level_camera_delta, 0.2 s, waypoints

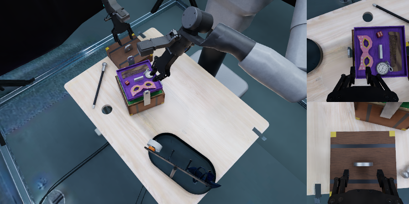R -132 761 713, 30 87 -40, -80 0 -60, 57. L 4 655 433, -48 86 -18, -34 1 94, 22. Camera 879, 0 90 45, 100 0 0

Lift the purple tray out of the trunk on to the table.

R500500500500500500501 L473508520499500495499
